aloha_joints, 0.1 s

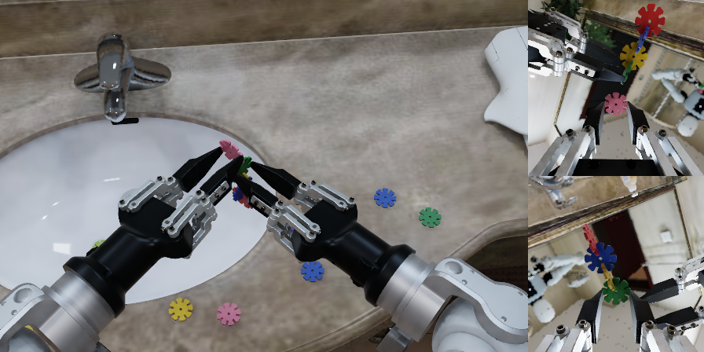R joints -22 25 -41 116 -102 -18 1, 504 -53 279, 70 71 0, -66 65 38, 31. L joints -12 -32 75 -122 97 27 18, 499 -28 320, 71 -70 0, 65 66 -39, 31. Camera 82 -33 963, 52 -4 -85, -8 -100 0
[-0.208, -0.563, 1.309, -2.133, 1.699, 0.470, 0.323, 0.30, -0.387, 0.430, -0.709, 2.031, -1.776, -0.322, 0.013, 0.30]

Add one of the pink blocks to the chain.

[-0.164, -0.581, 1.271, -2.116, 1.720, 0.461, 0.332, 0.17, -0.386, 0.440, -0.711, 2.034, -1.783, -0.316, 0.004, 0.17]
